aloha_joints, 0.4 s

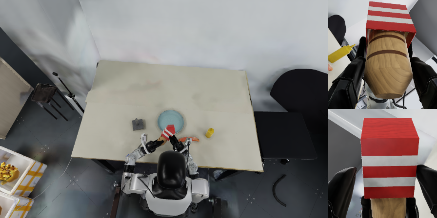R joints -6 -1 8 -19 73 26 27, 272 6 177, 64 62 45, 59 -1 -81, 68. L joints -10 23 7 -8 -81 49 -45, 251 52 155, 42 -82 40, -56 11 82, 48. Camera -95 42 1193, 47 1 -88, 7 -100 2
[-0.182, 0.409, 0.114, -0.141, -1.421, 0.863, -0.793, 0.59, -0.113, -0.026, 0.131, -0.329, 1.265, 0.461, 0.479, 0.83]

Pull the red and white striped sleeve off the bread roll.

[-0.182, 0.409, 0.114, -0.141, -1.421, 0.863, -0.793, 0.56, -0.181, 0.004, 0.141, -0.291, 1.257, 0.457, 0.431, 0.81]
